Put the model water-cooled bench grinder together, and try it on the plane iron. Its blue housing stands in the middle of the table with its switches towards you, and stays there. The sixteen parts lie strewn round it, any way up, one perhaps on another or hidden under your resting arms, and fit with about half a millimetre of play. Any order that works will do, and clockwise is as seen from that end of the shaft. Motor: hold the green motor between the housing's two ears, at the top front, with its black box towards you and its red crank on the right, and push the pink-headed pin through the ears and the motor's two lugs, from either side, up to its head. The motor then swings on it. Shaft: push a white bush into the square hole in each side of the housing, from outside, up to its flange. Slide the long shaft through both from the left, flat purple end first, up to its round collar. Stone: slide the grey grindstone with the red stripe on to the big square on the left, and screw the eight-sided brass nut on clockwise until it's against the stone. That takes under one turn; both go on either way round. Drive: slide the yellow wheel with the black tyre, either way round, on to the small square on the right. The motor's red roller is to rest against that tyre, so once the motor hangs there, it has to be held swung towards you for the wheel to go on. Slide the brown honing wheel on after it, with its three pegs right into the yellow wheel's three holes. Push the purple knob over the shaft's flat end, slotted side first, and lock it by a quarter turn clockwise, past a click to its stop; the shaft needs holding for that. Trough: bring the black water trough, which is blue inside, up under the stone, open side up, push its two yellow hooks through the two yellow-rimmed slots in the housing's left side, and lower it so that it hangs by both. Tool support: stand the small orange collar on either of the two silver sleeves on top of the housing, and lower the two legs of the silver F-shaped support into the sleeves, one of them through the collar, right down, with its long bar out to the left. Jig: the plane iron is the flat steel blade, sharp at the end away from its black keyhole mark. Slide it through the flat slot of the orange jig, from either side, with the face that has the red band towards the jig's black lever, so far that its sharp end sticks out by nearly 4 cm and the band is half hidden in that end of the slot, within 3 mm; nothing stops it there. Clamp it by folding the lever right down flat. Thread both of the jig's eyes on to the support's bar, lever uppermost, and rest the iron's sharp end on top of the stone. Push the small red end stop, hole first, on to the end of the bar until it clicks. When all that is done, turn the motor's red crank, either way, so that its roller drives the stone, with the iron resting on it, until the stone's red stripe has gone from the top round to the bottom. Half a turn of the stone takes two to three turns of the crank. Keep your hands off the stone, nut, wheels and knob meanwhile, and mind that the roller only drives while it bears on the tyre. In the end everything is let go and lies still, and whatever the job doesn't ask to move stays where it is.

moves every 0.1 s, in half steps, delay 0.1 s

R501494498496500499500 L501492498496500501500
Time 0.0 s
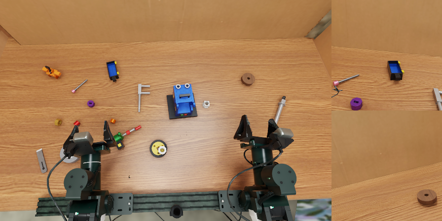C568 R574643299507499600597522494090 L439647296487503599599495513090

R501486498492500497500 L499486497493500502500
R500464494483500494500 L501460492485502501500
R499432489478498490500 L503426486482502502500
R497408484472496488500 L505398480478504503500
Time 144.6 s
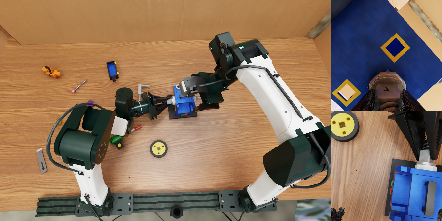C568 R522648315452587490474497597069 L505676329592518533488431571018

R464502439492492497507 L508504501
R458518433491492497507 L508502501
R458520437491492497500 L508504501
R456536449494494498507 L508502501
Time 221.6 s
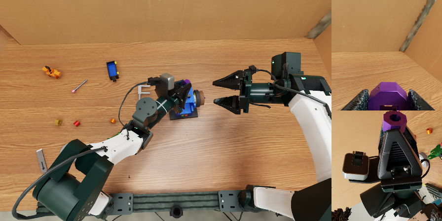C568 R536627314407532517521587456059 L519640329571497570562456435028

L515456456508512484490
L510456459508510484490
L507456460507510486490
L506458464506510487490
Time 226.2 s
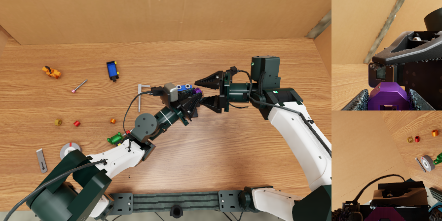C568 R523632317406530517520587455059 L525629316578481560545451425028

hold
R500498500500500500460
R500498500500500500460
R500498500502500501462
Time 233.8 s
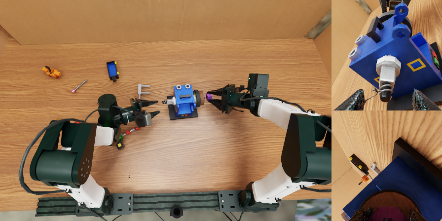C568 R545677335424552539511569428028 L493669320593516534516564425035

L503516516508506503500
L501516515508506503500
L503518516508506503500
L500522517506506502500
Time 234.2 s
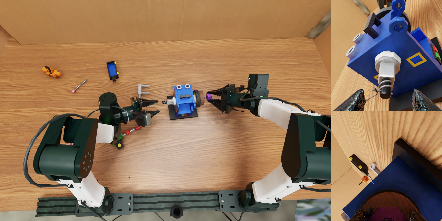C568 R545677335424552539511569428028 L493671322593516532514567427035

L501520515506504502500
L502514513
L503510510
L503510510
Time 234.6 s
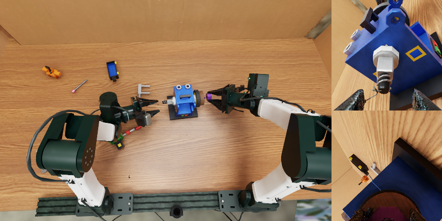C568 R545677335424552539511569428028 L493673323593516532512569429035

L503510510
L503510510
L502508505
L503504503
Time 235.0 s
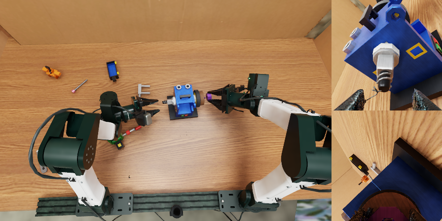C568 R545677335424552539511569428028 L493674323594516531512569429035

hold
hold
hold
hold
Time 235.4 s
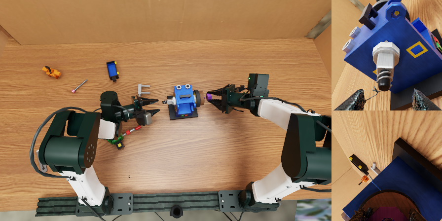C568 R545677335424552539511569428028 L493674324594516531512569429035

L514500503500504500500
L528502505
L535502510500506500500
L538504511
L535504514
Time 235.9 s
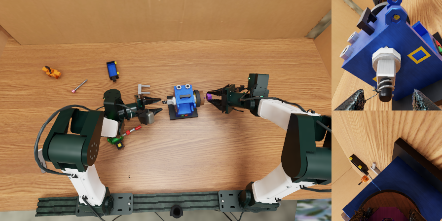C568 R545677335424552539511569429028 L497674325595515528509571430035

L530506512
L526508511
L516506510496496501500
L513506511496496501500
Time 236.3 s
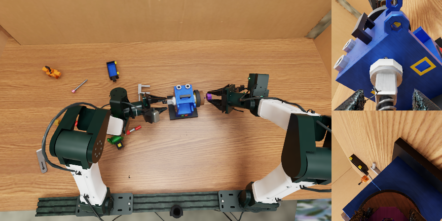C568 R545677335424552539511569429028 L501674326595515526508571430035

L516504510
L520504509
L520504509
L516506510497494501500
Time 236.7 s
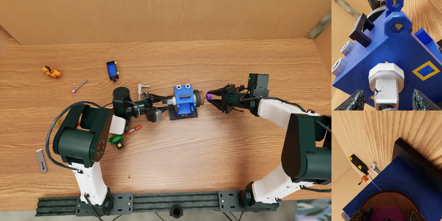C568 R545677335424552539511569429028 L504675327595515526508571430035

L508506507497494501500
L504504506496494501500
L504502506496496501500
L502502505
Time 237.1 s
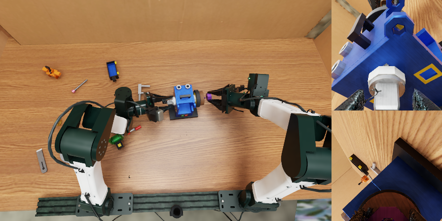C568 R545677335424552539511569429028 L505675327595515526508571430035

L503502503
L503504503
L502504501
hold
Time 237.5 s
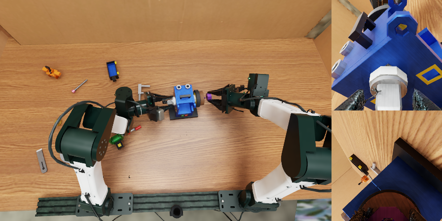C568 R545677335424552539511569429028 L505675328595516527509570430035

hold
hold
hold
L501502498499500502465
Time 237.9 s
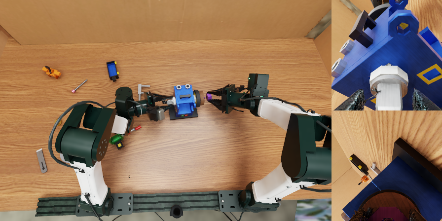C568 R545677335424552539511569429028 L505675328595516528509570429035

L500502500499500502465
L500500500500500500483
L500500500502500501483
L501500498502500501483
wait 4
R501500496502504501490
R500498494504506501490
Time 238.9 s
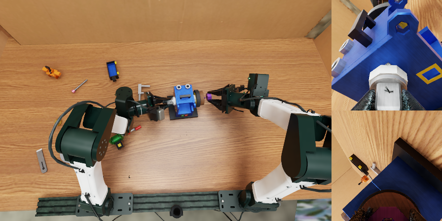C568 R545677335424552539511569429028 L505675328595516528509570429018

R495496496501506503490
R490486503502506501490
R493480508504504499490
R495480509504504499490
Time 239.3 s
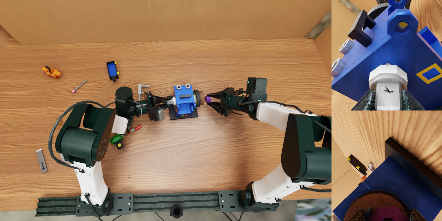C568 R544679333424552539510568427028 L505675328595516528509570429018

R501480511507504498490
R501480511507504498490
R501480509507504498490
R501480511507504498490
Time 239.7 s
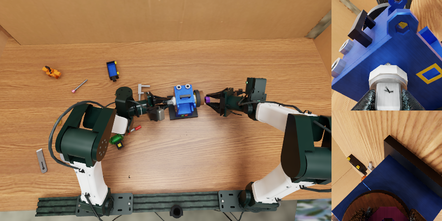C568 R543679333424552539509568427028 L505675328595516528509570429018

R501482509507502498490
R502490507
R502496505
R501498503
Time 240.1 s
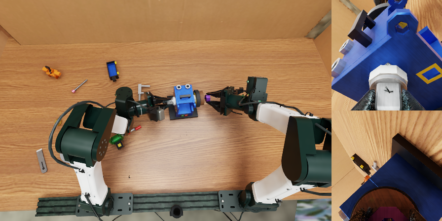C568 R543677334424551541508570429028 L505675328595516528509570429018

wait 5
R509498503
R516498503500502500490
R520498505
R518496504
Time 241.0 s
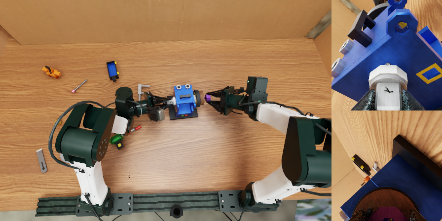C568 R544677334425551541509570429028 L505675328595516528509570430018

R509496505
R499494504
R495494502
R492494504
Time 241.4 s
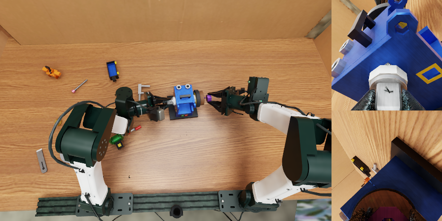C568 R545677334425551542508570429028 L505675328595516528509570430018

R491496501
R492500499
R496502499
R499504497
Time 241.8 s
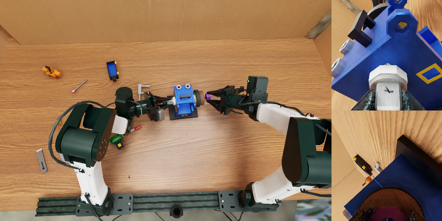C568 R544676334425551542508571430028 L505675328595516528509570430018

R501504498
R499504496
R499504496
hold
hold
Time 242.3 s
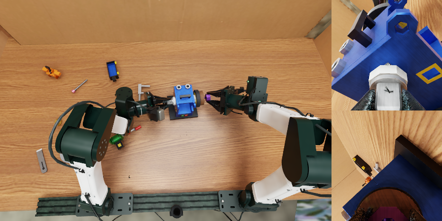C568 R543677334425551542508570429028 L505675328595516528509570430018

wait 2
R498498499
R496498501
R494500500
R494500500
R494502498
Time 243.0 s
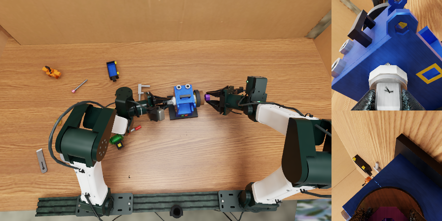C568 R543677334425551542508570430028 L505675328595516528509570430018

R492500497
R491500497
R491498497
R492498497
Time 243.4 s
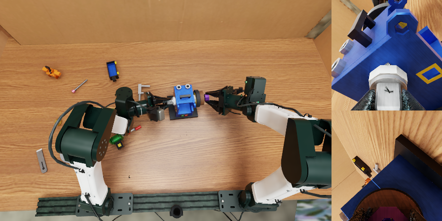C568 R542677334426552543508570429028 L505675328595516528509570430018

R492498497
R493498496
R493498496
R495498496
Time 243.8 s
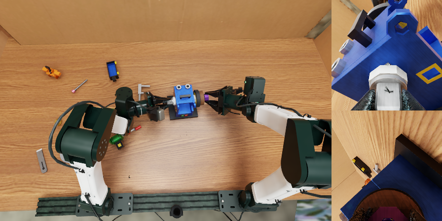C568 R542677334426552543508570429028 L505675328595516528509570430018

R495498496
R497498497
R497498497
R497498497
R497498497
R497498497
R497498497
R497498497
R497498497
R492500497
R487500500500500500490
R484500499
R482500498
R490502499
R494502500
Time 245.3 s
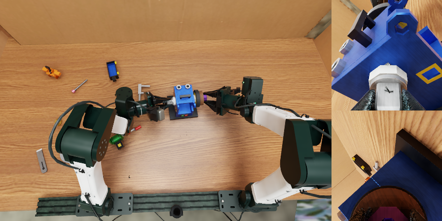C568 R540677334425551543508570429028 L505675328595516528509570430018

R497502501
R501502503
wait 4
R496502499484500497490
R492502497468498495490
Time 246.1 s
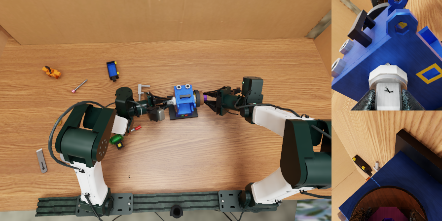C568 R540677334426552542507569428028 L505675328595516528509570430018

R492502499461498495490
R492502499461498497490
R491504501458498500490
R492504499455498501490
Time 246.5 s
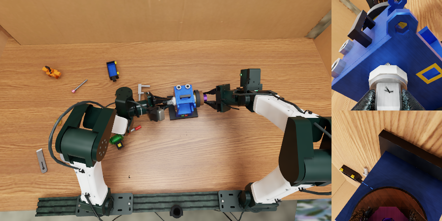C568 R540677333429564530509551414028 L505675328595516528509570430018

R492504499455498501490
R492504499455498501490
R492504499456498500490
R492504499456498500490
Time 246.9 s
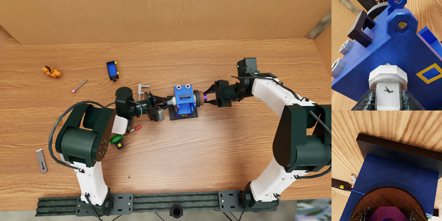C568 R540677333431571512510525404028 L505675328595516528509570430018

R492504499456498500490
R492504499456498500490
R492504499454500499490
R492504499454500499490
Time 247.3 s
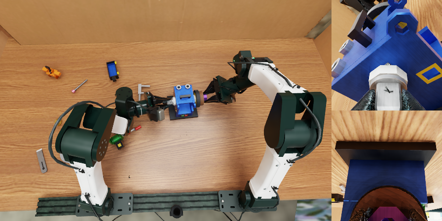C568 R540677332432573493510499400028 L505675328595516528509570430018

R492506499468500500490
R494506500485500501490
R494506500493500502490
R494506500493500502490
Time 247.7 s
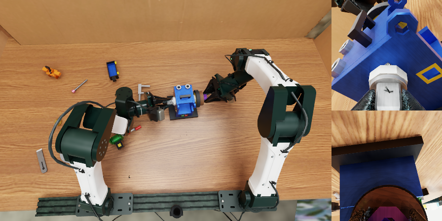C568 R540677332433572483510485402028 L505675328595516528509570430018

R494506500493500502490
R494506500493500502490
R494506500
R494506500
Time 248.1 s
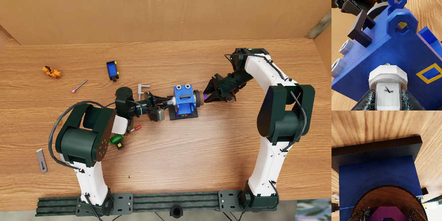C568 R540677332433572481510484402028 L505675328595516528509570430018

R494506500
R494506500
R494504500
R494504500
R494504500
R500502500500500500514
R506500502500502500512
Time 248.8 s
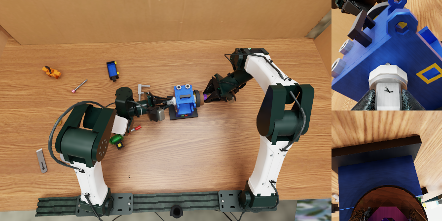C568 R540677332433571481510483402028 L505675328595516528509570430018

R506500502500502500510
R511504504515502499500
R511504506529502502500
R511500499540500501500
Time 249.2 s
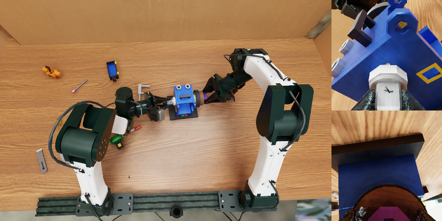C568 R539678333432571483510486402039 L505675328595516528509570430018

R511484498546500501500
R511480498548500502500
R512482496547500504500
R512484496547502504500
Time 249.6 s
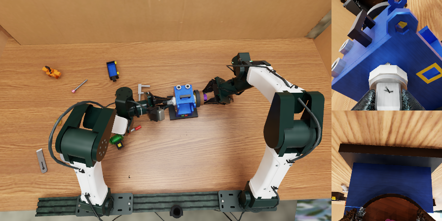C568 R539679333430572500510510401039 L505675328595516528509570430018

R512484496546502503500
R512484496546502503500
R512486496546502503500
R511486493546502503500
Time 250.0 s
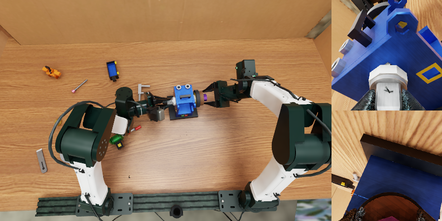C568 R539679334428567519510536407039 L505675328595516528509570430018

R511486493544502502500
R511486491529502502500
R511486491515502501500
R511486493508502501500
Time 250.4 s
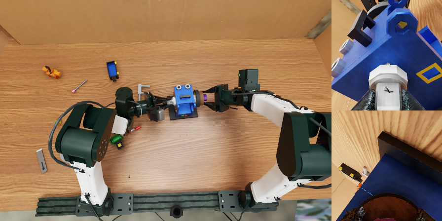C568 R539679334427561531509554416039 L505675328595516528509570430018

R513486494506502500500
R513486494506502500500
R512486496506502500500
R511488499507502498500
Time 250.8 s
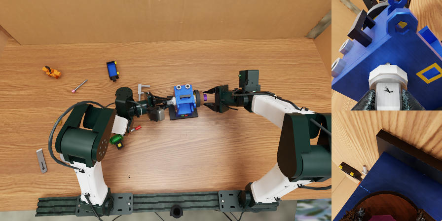C568 R539679334426560531509554416039 L505675328595516528509570430018

R509490503507502498500
R509494505505502498500
R509496505
R506498506
